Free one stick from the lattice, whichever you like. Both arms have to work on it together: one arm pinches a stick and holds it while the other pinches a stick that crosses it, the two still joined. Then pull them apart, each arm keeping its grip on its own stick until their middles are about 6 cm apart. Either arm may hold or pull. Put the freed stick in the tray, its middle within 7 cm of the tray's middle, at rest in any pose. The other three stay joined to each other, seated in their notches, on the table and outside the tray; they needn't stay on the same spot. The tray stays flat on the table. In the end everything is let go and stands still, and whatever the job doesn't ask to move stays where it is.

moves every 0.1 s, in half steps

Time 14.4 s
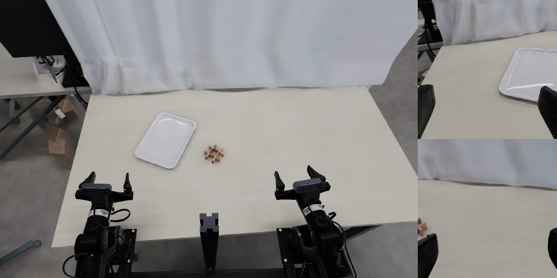C557 R565684339486524596599494516100 L417686337492524597598518504100

R496486517498498493460 L516490512497508497460
R494472534497496485460 L532480525494516492460
R481460555497490479460 L551472542491524489460
R474452567502486476460 L562460553493528486460
R468456570502484476468 L562460556495526488469
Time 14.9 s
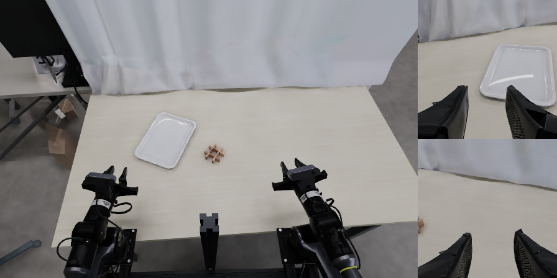C557 R562681347485532594597487521032 L424684343506532595599513489031

R461468567503480479484 L565468559495524488486
R454480566500478482500 L570478560492522488500
R450490568499476483500 L573484563492522488500
R464490548502482489500 L552486544495514490500
R462496544501482490500 L551494542495512490500
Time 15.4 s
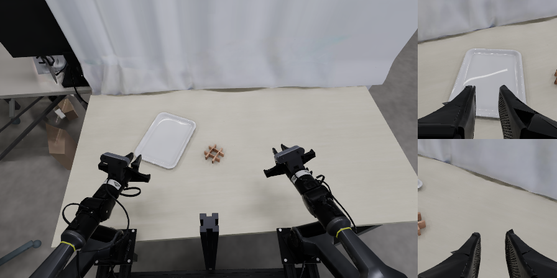C557 R555680358477537590591476533022 L437682353522538590596507474023

R455506546498478493500 L560502544494512492500
R446512554495476493500 L572508551492514491500
R458506540500480497500 L553500540497510492500
R459510536500480497500 L552506537497508495500
R454522535496480499500 L562516538494510495500
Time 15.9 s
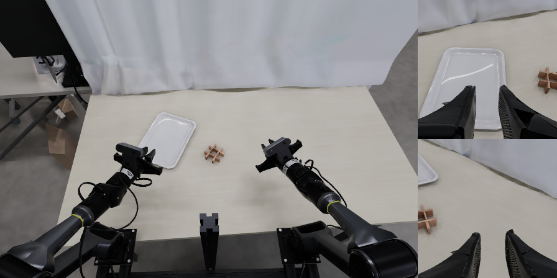C557 R547685366467543584585475546022 L448686360530543585594502466023

R446528541494476498500 L575524541493514496500
R460518531497482500500 L554514533497508495500
R459522526497482500500 L555518529498508496500
R454528526496480502500 L563526525497510497500
R447540528492476501500 L575534530496512499500
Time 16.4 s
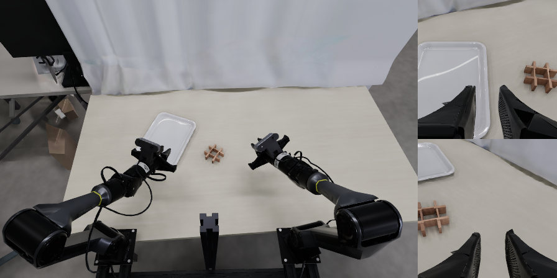C557 R540692371459549577579477556022 L459693365536548580591500459023

R458526522496480502500 L554522523497508497500
R457528516495480503500 L552526519497506497500
R454536513493480505500 L559536517497506497500
R447548515489478506500 L569546517496508499500
R460532510493482505500 L551532515
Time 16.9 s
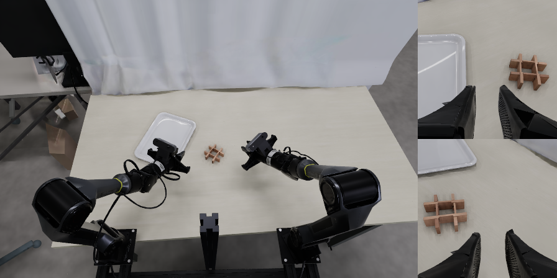C557 R532702374449554567571483568022 L470702368540553575588500453023

R459534504492482506500 L549534510498506499500
R456540502492480506500 L554542507498506499500
R452548501491478508500 L560550507497506500500
R460534500492482506500 L549536505
R466526500493486508500 L540530505500504497500
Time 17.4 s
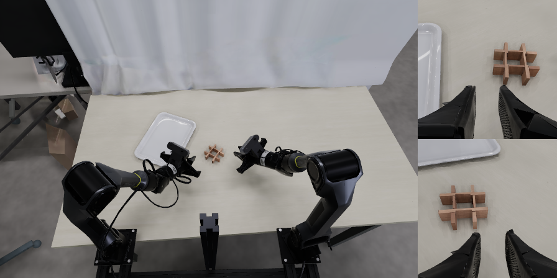C557 R524713374440557555563492577022 L480712368543556571585500448023

R470522498495488506500 L534528503501504498500
R471522496495488506500 L533528502
R476518498496488505500 L531522500501504498500
R479514497498490506500 L528516501
R483508498499492504500 L520510504
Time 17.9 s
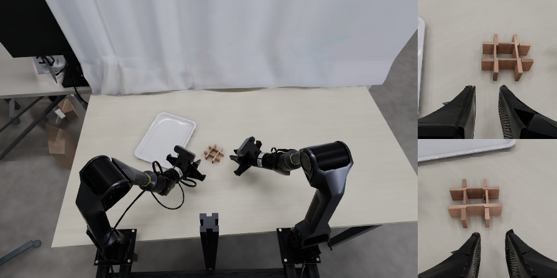C557 R521718373436559549559497581022 L485718367544557569584501445023

R484504500499494504500 L519508503500500497500
R484504500499494504500 L516508503
R484506500499494504500 L517510502
R484506497499492504500 L516512500501500498500
R486504498499492504500 L516510503
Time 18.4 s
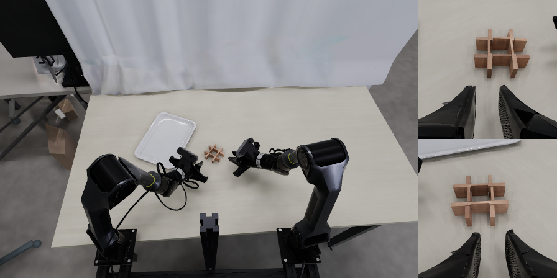C557 R520720373434559546557500582022 L487720367545558568583502444023

R487500500502494504500 L513504503
R490496502 L509500505
R493494502 L507498504
R495494503 L506498505
R495494503 L506498505
R495494503 L507498504
R495494503 L507496504
R495494503 L506496505
R495496503 L506496505
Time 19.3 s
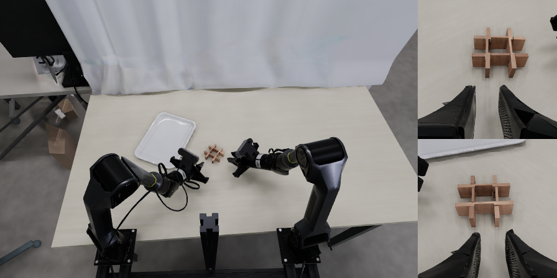C557 R519721372432558545556501583022 L488721367545558568583502444023

R495496503 L506498505
R496496502 L506496505
R497498503 L506496505
R497498503 L506498505
R499498502 L506496505
R499498502 L506496505
R499498502 L506498505
L506496505
L506496505
L506498505
L507498504
L506496505
L506496505
L506496505
L506496505
L506498505
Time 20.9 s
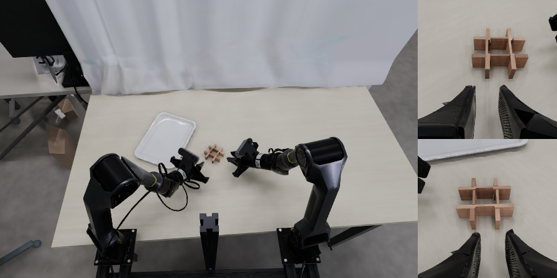C557 R518720372431557545555501584022 L488721367545557568583502444023

L505498504
hold
hold
hold
R488512514 L513512516497500497500
R479522524499500502500 L521522528
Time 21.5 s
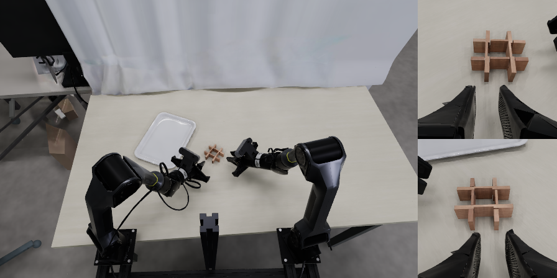C557 R518721373431557545555501584022 L489721368545557569583501445023

R475526529499500504500 L525528532494502498500
R479520521 L518524526
R478516516 L513520522
R480514511 L510520516
R481512510 L508520515
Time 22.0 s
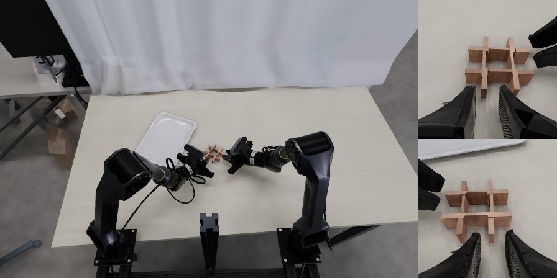C557 R514725378431556545555502583022 L493725373546557568583499445023

R482510508 L505518512
R486510507 L504516511
R486510507 L504516511
R486510507 L504516511
R486508504 L503514508
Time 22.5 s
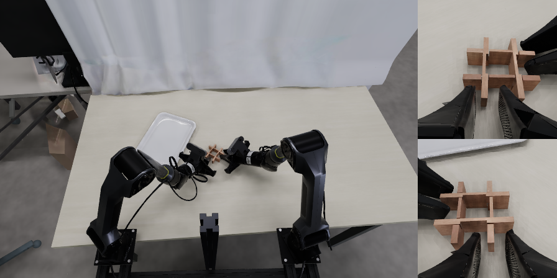C557 R511728380430556545555502583022 L495728376546557568583499445023

R490504502 L500512506
R494502500 L499508502
L497506500
L496506499
L496506499
L496506499
L496506499
L496506499
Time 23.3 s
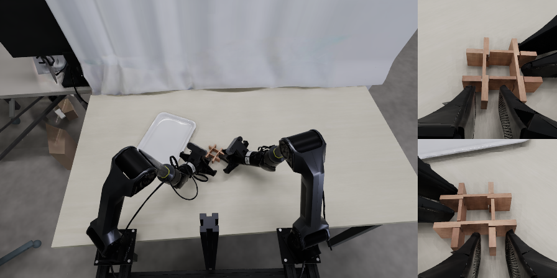C557 R510729380430556544555502583022 L495729377546557568583499445023

L497506500
L498504499
hold
hold
hold
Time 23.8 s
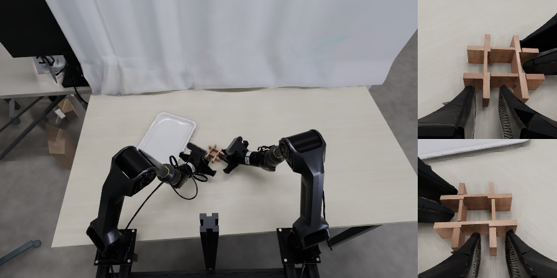C557 R510729380430556544555502583022 L495729377546558567583499444023

R500500500500500500478 L500500500500500500477
R500500500500500500478 L500500500500500500477
R500500500500500500491 L500500500500500500491
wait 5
L500494500
L500488500
L500478500
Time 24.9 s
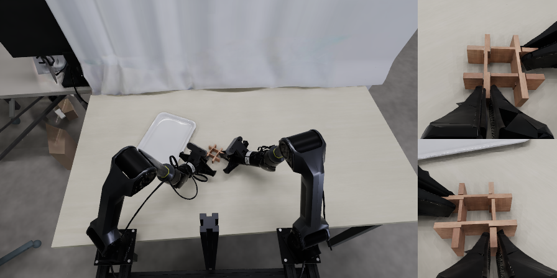C557 R510729380430556544555502583005 L495729377546559567583499444005

L500468500
L499448502
L499438504
L500448503
L493454508
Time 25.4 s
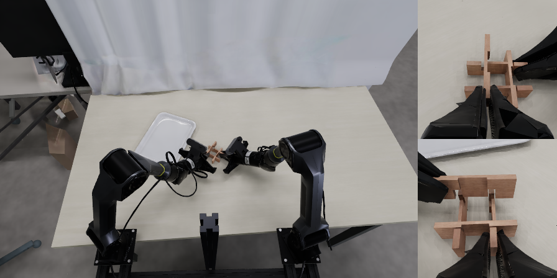C557 R510729380430556544555502584005 L495722376546559566583498444005

L487460512
L484460513
L487462512
L491468511
L491474511
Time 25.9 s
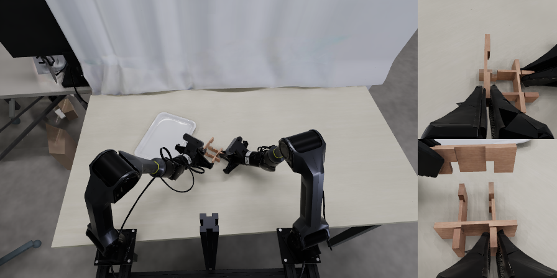C557 R510729380430556544555502584005 L492717378545560566583498445005

L491476511
L490478512
L491478511
L493480508
L499482504
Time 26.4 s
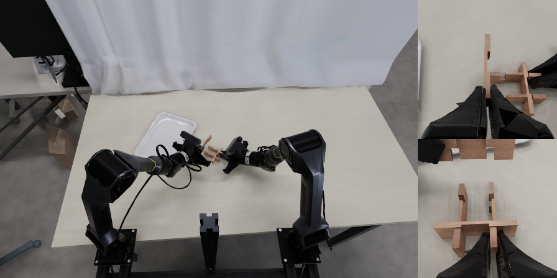C557 R510729380430556544555502584005 L490716380545560566583498444005

L500482503
L502484501
L502484501
L502486501
L502486501
L502486501
L502486501
L502486501
L502486501
L502488501
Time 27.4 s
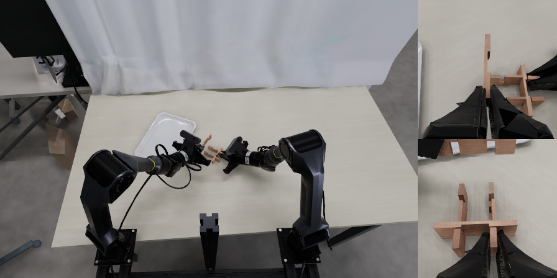C557 R510729380430556544555502584005 L490715380546559566583498444005

L502494501
hold
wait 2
R500500500500500500518 L474498509500496500496
R500500500500500500518 L447498518500494500496
R505492497500500500513 L424502524500490500496
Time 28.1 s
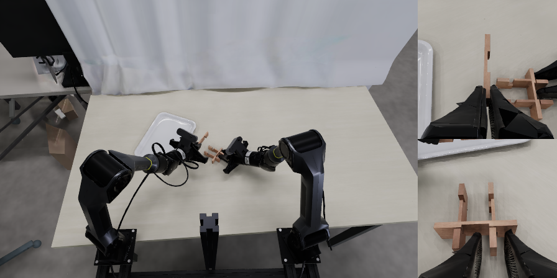C557 R510729380430556544555502584021 L485714383544559568584498446005

R508484494 L415508522500488500496
R512478489 L414508521500488500496
R510484488 L443504514501494498496
R516476482 L443504514501494498496
R521464479 L436508516501492498496
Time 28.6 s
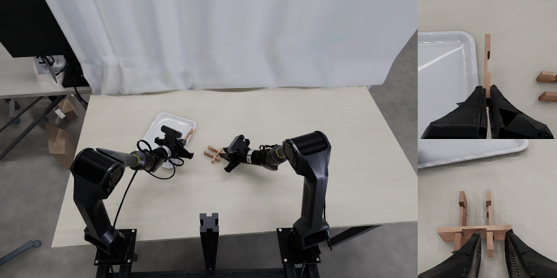C557 R511724380430555545555502583022 L470715387539559571588498453005

R527454475 L422512520501490498496
R521468479 L444510513501492498496
R517472480 L447520512498494499496
R515472479 L443532511498492499496
R517468480 L437540512498492499496
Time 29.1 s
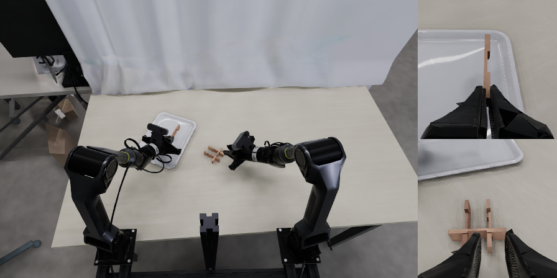C557 R515715378430555546555502583022 L457716392534557574591499459005

R516476482 L447538507497494500496
R513484485 L462538504
R509492487 L475538502
R508494488 L482540500498500499496
R508496488 L486534498
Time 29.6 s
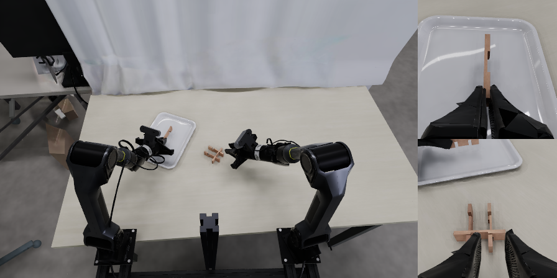C557 R516711377430555545555502584022 L450721394532558575592498462005

R508498488 L489530498
R506498490 L491526495
R506502490 L494528495
R505502491 L495528493
R505504491 L498530493
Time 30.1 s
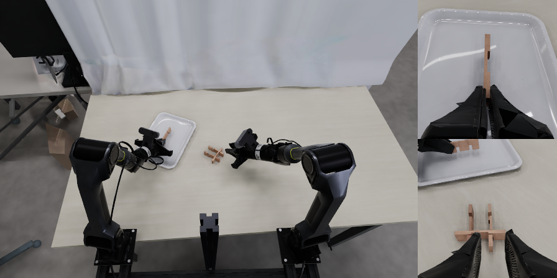C557 R516710376430555545555502584022 L448725394533557575593497462005

R505504491 L498526493
R505504491 L499520492
R505504491 L498514493
R505504491 L498512493
R504504493 L498512493
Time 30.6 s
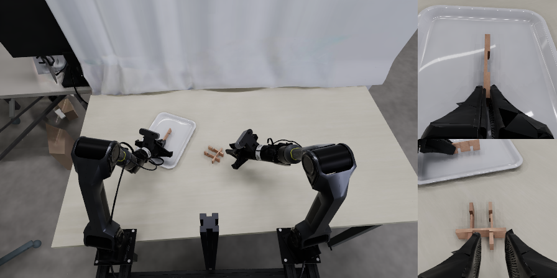C557 R516711376430555545555502584022 L448726394533557575592498461005

R501502496 L499512492
L499512492
L499514492
L498512493
L499512492
L499512492
L499512492
L499512492
L498512493
L498512493
L498508496
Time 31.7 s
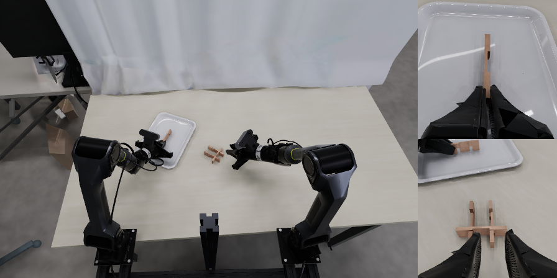C557 R517711375430556545555502584022 L448727394533558575592497461005

L500506497
L498504499
L498504499
L498504499
L500504497
L500504497
L498504499
L498504499
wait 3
L498502499500498500530
L498502499500498500530
L498500499500498500521
hold
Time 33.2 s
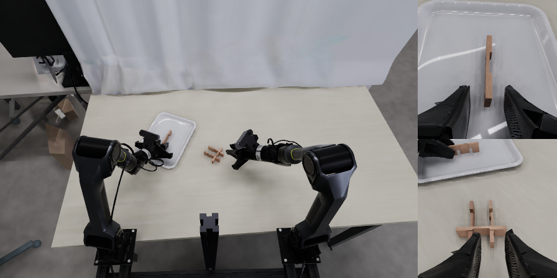C557 R517711375430556545555502584022 L448728393533558575592498461033

hold
hold
hold
L499488492
L496478486
L491450474
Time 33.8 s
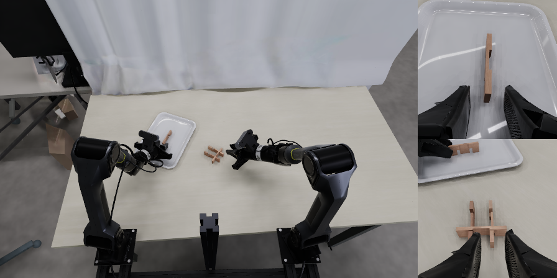C557 R517711375430556545555502584022 L448727392532558575592498462033

L486428467
L485422466
L486428467
L490446475
L492462482
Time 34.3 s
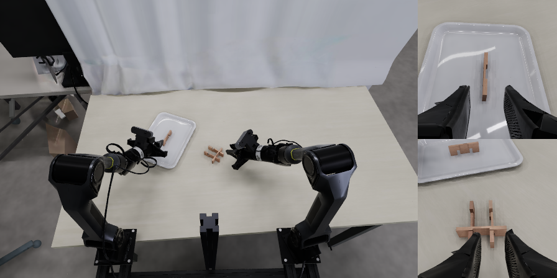C557 R517711375430556545555502584022 L445712387533557576592498462033

L494482489
L494492495
L495496496
L494496498
L496496499
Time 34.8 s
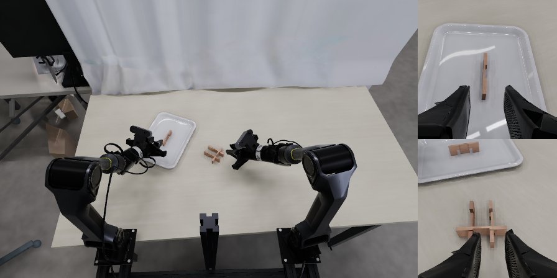C557 R517711375430556545555502584022 L445711386533557575592497462033

L496498499
L496498499
L497496497
L497496497
L497498497
L496498499
L496496499
L496496499
L496496499
L497496500
L497496500
L497496500
L497496500
L497496500
L496496499
L497496500
L497496500
L497496500
L497496500
L498496499
L497496500
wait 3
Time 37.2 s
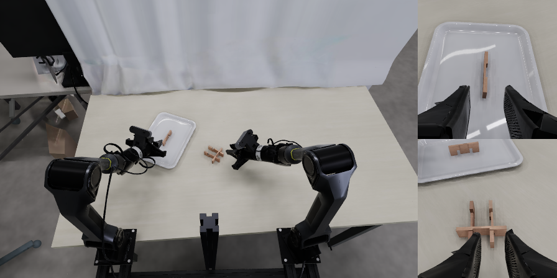C557 R517711375430556545555502584022 L445711386533558575592497462033

hold
hold
hold
hold
hold
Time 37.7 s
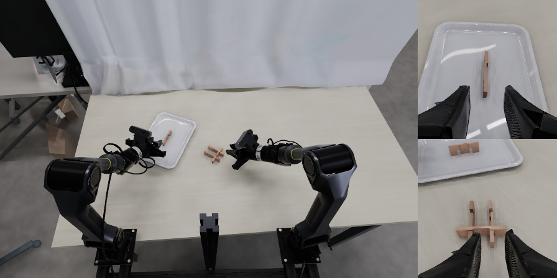C557 R517711375430556545555502584022 L445711385532558575592498462033

hold
